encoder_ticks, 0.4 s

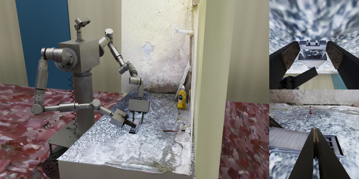R joints 94 -86 -109 -100 -15 33 46, 504 -260 44, 89 18 -42, 20 -98 0, 0. L joints 17 123 -56 -32 -47 63 -154, 492 -154 19, 4 -38 -92, 99 11 0, 55. Camera 1024 -1675 859, -32 88 -34, 94 34 0
3114,1072,808,908,1876,2420,2572,0,2241,3442,1415,1683,1512,2766,292,55

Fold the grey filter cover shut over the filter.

3111,1065,809,924,1862,2399,2582,0,2241,3443,1413,1684,1513,2768,293,45
